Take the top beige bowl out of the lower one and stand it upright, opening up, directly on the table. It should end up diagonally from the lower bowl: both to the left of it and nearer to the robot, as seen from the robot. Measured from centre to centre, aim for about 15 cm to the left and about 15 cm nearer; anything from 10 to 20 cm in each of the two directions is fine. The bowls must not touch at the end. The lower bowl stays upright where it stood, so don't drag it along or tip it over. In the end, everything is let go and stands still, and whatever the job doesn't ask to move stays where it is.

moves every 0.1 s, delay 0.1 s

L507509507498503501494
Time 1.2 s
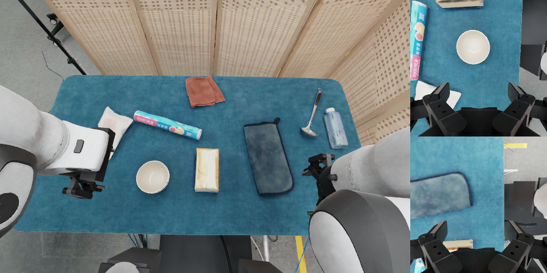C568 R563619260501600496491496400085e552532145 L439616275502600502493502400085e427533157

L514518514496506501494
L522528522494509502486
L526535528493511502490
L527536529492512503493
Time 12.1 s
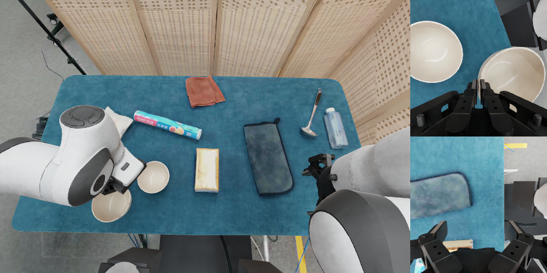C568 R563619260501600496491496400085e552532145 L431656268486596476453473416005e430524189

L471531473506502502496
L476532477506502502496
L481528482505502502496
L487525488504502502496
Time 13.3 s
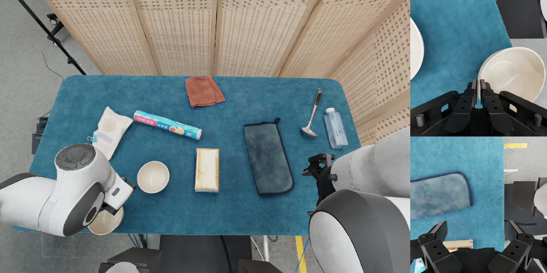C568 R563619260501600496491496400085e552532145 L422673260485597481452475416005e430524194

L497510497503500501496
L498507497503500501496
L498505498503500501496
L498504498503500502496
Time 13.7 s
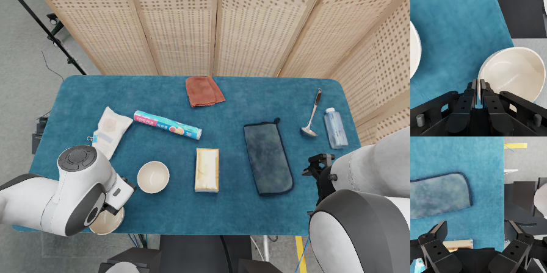C568 R563619260501600496491496400085e552532145 L422675260485597480452475416005e430524197

L498504498503500502496
L498503497
L499502497
hold
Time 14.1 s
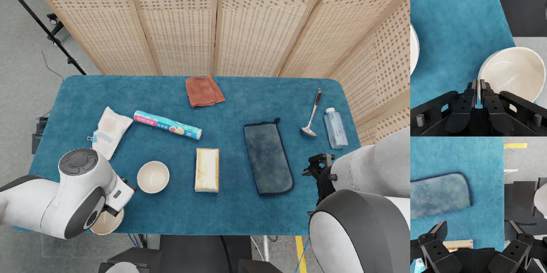C568 R563619260501600496491496400085e552532145 L421676260484597482452477415005e430524197

hold
hold
hold
L500499501500500500517
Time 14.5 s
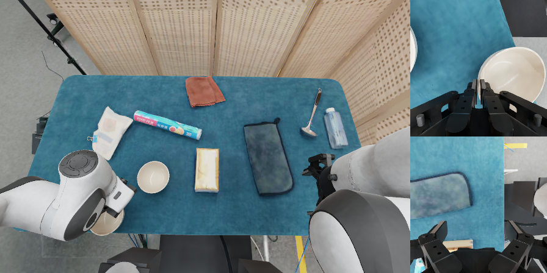C568 R563619260501600496491496400085e552532145 L421676260483597483452477415005e430524197

L500499500500500500517
L500499500500500500515
L501499500500500500507
hold
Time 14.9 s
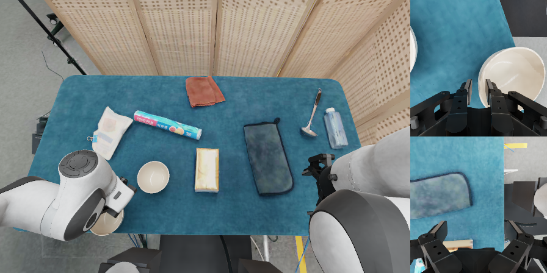C568 R563619260501600496491496400085e552532145 L421676260483597483452477415021e430524196

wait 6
L502490501500500500507
L503480503500500500507
L506462506500500500532
L510446509500500499527
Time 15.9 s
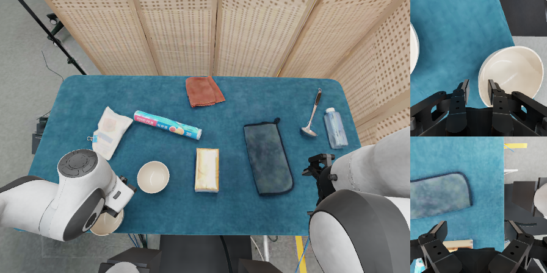C568 R563619260501600496491496400085e552532145 L421673260483597483453477415030e430524193

L514437512500501498540
L516434512500501498540
L514452508500502498537
L511471504499502497529
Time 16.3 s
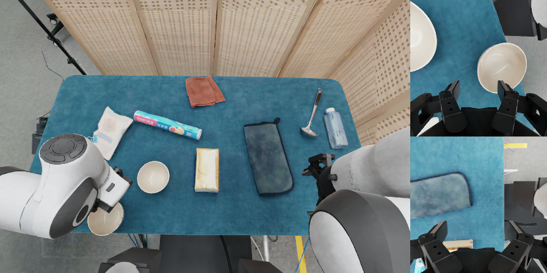C568 R563619260501600496491496400085e552532145 L423655264481597484454477414064e429526178

L509488500498502497521
L508498498497502497513
L508501499497502497500
L508501499497502497500
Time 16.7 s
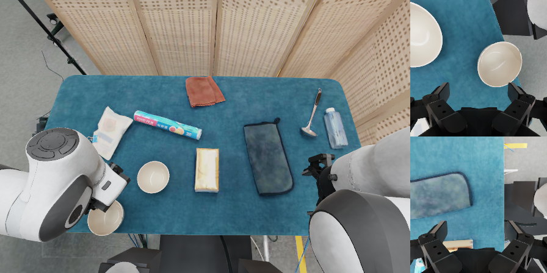C568 R563619260501600496491496400085e552532145 L424652264482597485454478414085e429527173

L506500500498501498500
L504500501
L501500502
L500500502
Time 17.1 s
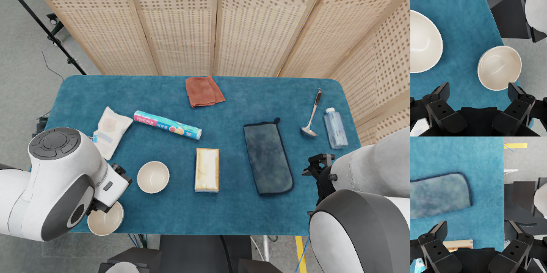C568 R563619260501600496491496400085e552532145 L426652263483597484452477415085e429527173

L499500502
hold
hold
hold
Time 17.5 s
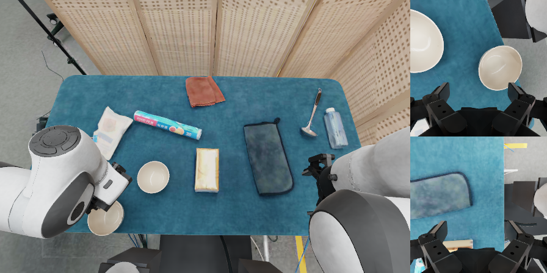C568 R563619260501600496491496400085e552532145 L425652264483597483453477415085e429526174

hold
hold
hold
hold
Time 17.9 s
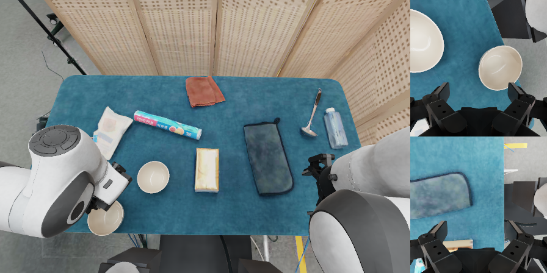C568 R563619260501600496491496400085e552532145 L425652264483597483453477415085e429526174

hold
hold
hold
hold
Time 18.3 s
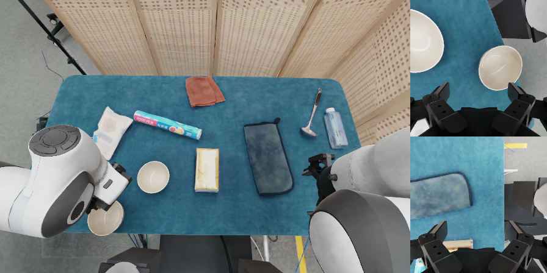C568 R563619260501600496491496400085e552532145 L425652264483597483453477415085e429526174

hold
hold
hold
hold
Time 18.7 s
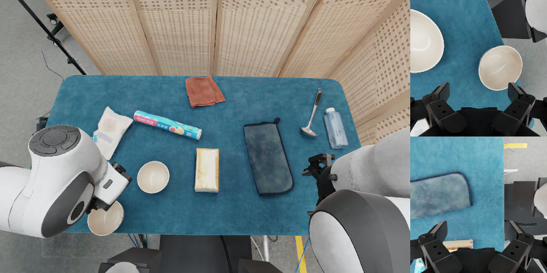C568 R563619260501600496491496400085e552532145 L425652264483597483453477415085e429526174

done
